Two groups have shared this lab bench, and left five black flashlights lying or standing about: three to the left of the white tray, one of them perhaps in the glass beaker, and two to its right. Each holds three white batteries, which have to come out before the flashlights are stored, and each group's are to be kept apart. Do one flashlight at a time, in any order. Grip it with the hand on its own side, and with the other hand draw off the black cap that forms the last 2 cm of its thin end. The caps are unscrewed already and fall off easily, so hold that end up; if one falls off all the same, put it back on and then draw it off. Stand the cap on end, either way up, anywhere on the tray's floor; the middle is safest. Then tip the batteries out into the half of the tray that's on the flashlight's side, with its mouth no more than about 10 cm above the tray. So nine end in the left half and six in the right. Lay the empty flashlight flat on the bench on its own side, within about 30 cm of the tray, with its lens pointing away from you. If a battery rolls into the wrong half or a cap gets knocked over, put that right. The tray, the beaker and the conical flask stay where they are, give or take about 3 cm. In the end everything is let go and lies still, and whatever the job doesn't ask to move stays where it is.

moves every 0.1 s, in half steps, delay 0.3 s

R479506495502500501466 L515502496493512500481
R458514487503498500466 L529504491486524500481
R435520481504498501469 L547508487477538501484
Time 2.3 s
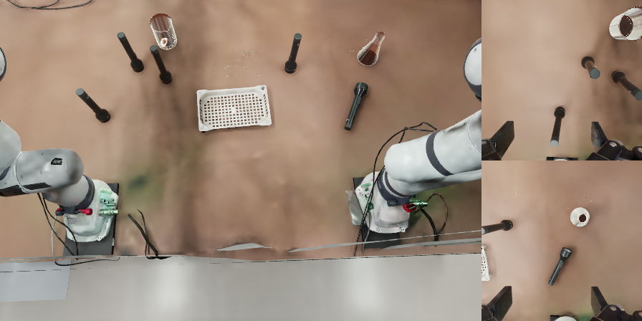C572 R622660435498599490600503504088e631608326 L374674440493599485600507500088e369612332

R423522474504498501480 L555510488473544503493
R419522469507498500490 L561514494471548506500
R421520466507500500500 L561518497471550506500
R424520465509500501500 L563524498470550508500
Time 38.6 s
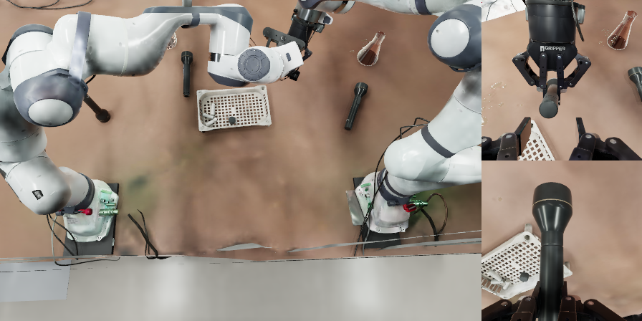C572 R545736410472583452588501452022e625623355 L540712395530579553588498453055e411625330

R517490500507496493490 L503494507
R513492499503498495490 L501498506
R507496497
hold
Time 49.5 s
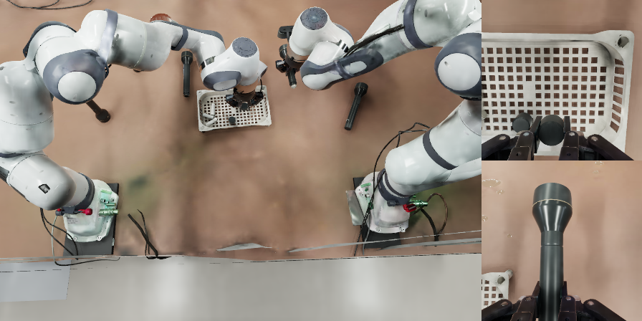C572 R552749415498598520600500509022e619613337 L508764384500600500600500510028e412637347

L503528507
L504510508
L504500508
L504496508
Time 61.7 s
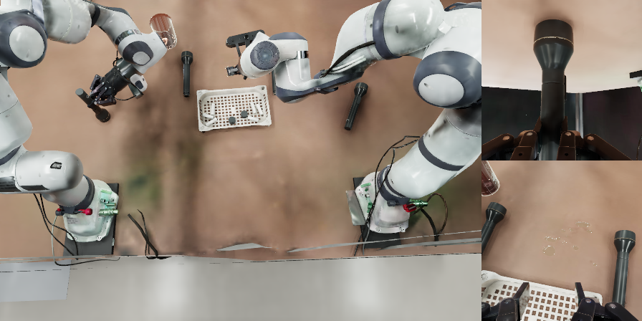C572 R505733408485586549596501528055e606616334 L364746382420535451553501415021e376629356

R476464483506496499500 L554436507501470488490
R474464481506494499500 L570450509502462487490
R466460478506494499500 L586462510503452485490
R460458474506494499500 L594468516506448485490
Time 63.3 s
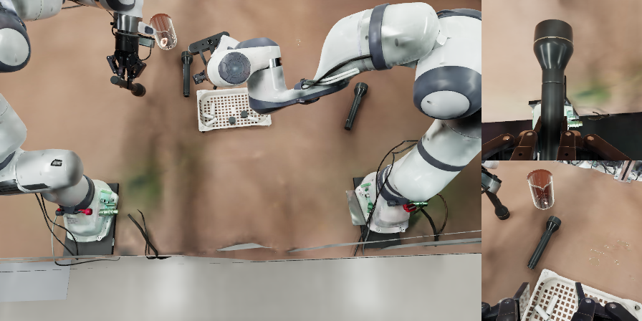C572 R479714393475581553591501542055e601616330 L405732390483567427598501478021e373623350

R440486491506492499500 L599498524517444500490
R440488494507492500500 L596498520516446502490
R444490496507492500500 L594498516516448504490
R447494499507492500500 L591498514514450505490
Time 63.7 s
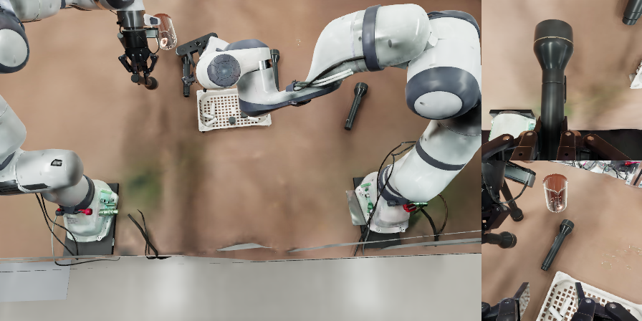C572 R471712389472581552589501546055e598618331 L419733395503574433600500504021e373622348

R460496504507494500500 L570496506509464504490
R464498506507494500500 L561496504508468503490
R467498508507494500500 L556496508505470503490
R470498508507496500500 L553496508503472502490
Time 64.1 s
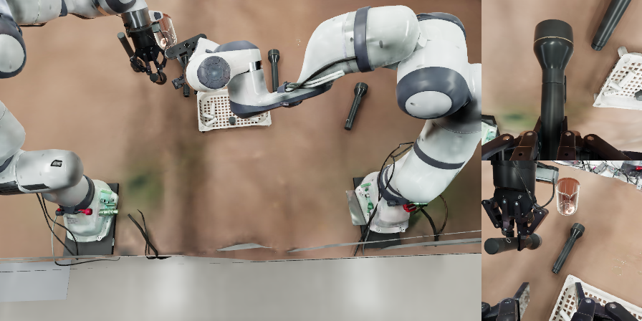C572 R464710387470580552587501549055e594621333 L431734399517580443596500528021e374619344

R471498506506496499500 L550494506503474502490
R474500506506496499500 L547494507503476502490
R475500507506496499500 L543494506502478501490
R480500508507496500500 L539494504502480501490
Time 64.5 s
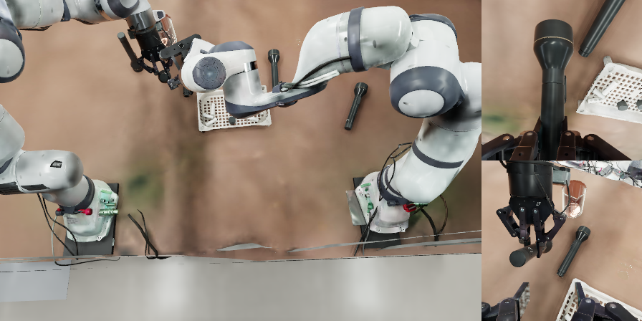C572 R460710387468580552586501551055e592622334 L437735400521584449592500539021e375618341

R481500509507498500500 L538494502500482500490
R481500509507498500500 L538494502500482500490
R480500508507498500500 L539494504500482500490
R484500508506498499500 L532492503498484499490
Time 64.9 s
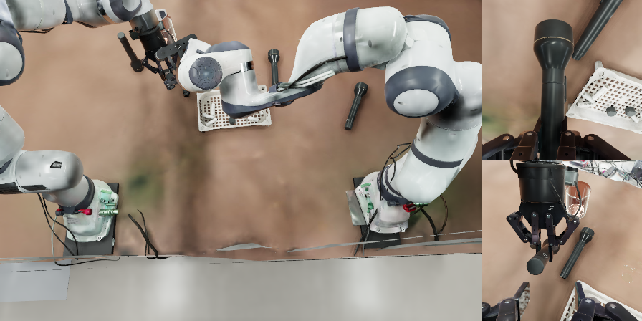C572 R457711387467579551585501552055e591624335 L441735401524585454589500546021e376617340

R487500508 L528492503498488499490
R491498509 L522492501497490498490
R493498507 L522492501497492498490
R494498505 L520492500497492498490
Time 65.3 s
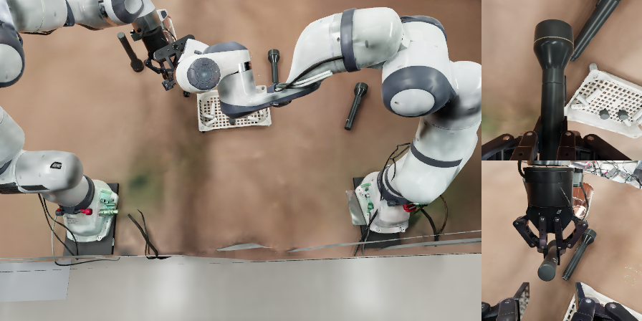C572 R456711387467579551585501553055e590625335 L444735401525586456587500550021e377616339

R494498505 L520492500497492498490
R495498504 L517492500497494498490
R497500505 L510494503
R499500504 L505496503
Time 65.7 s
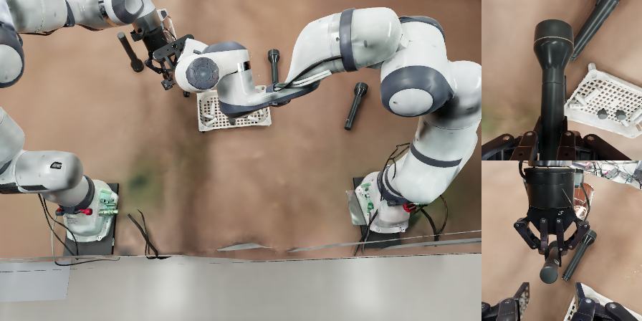C572 R455711388467579552585501553055e589625335 L444735401526586457586500552021e377616339

R499500504 L501498506
L501498506
L501498506
hold
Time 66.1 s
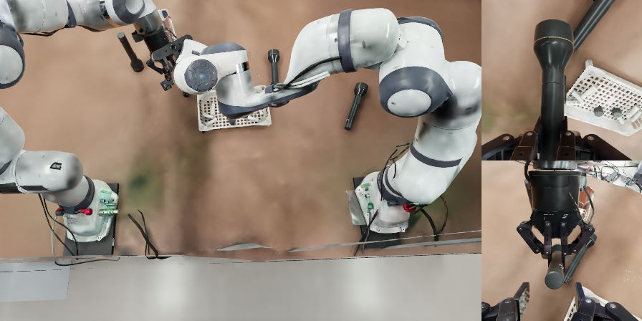C572 R455711388467578553584499554055e588626335 L446735401528586456584500554021e377616339

hold
hold
hold
hold
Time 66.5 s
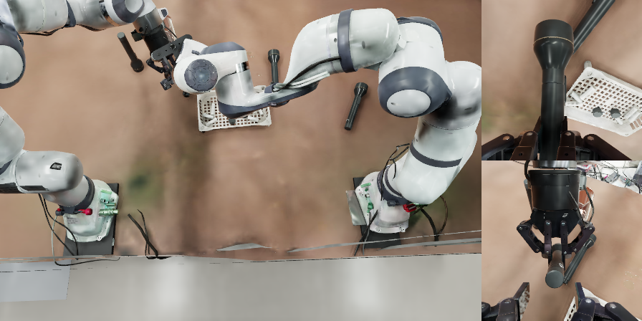C572 R455711389467578553584499554055e588626335 L446734402528586457584500554021e377616339

hold
R495516511
R489534522502500501500
R482548532
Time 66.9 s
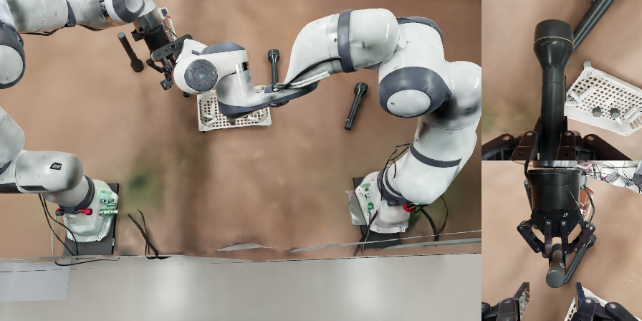C572 R454711388467578553585499553055e588626336 L446734401528586457584500554021e377616339

R477556535
R473550530
R471540523
R475522514498498506500
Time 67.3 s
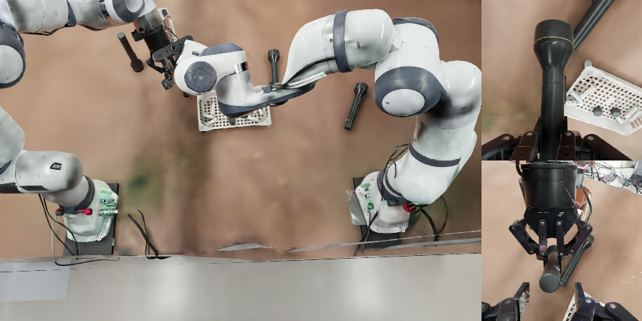C572 R455715392468578555585498552055e587627337 L446734401528586456584500554021e377616339

R479508505498498506500
R483500500499496504500
R487496498
R490496497
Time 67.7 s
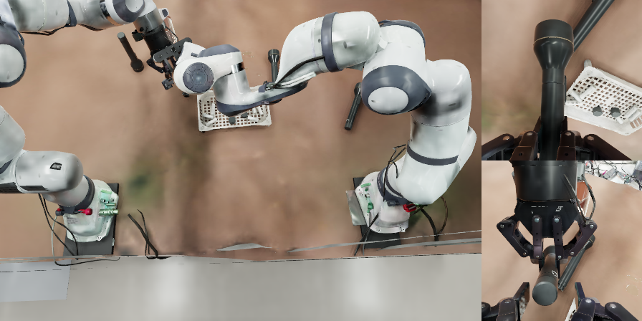C572 R453721395469578555586498552055e583632339 L446734401528585456584500554021e377617339

R491500499
R494500501498498503460
R497502500499498502460
R500498497499498502460
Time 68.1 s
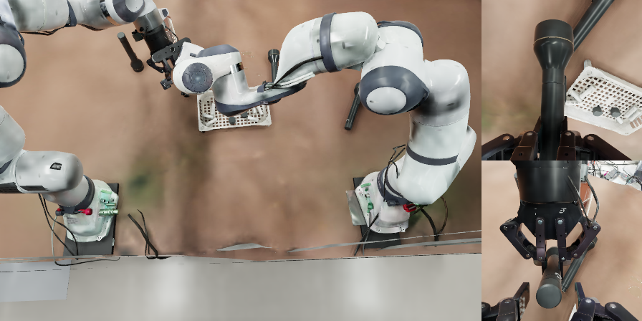C572 R452721395468577554585499552055e583632340 L447734401528585456584500554021e377617339

R502494494500500500460
R510476483500500500470
R520460472500500500472
R543466464490508493472
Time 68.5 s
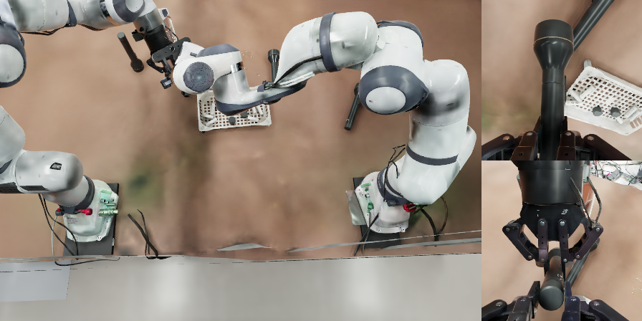C572 R451721395466577554585500553028e583632340 L447734401528585456584500554021e377617339

R565474458479516488472
R587500461471522482490 L499508504511506505490
R602526467466524478490 L500514507519512511490
R608550479466522478490 L501522508527518514490
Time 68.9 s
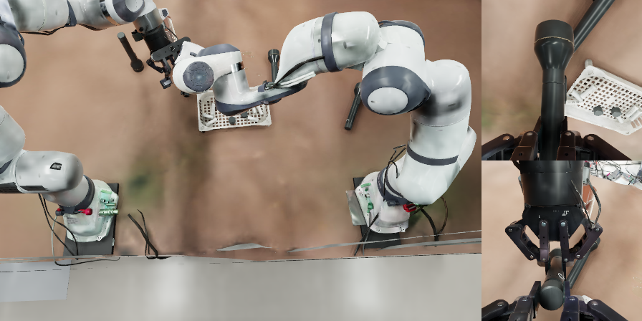C572 R451719394467578553586501552028e584631339 L446734401528585456585500553021e377617339

R609562485466522478490 L505524506533522516490
R607568488468520479490 L505526503534522517490
R602568485468520482490 L502528501537522517490
R596568483467518484490 L497526500540522516490
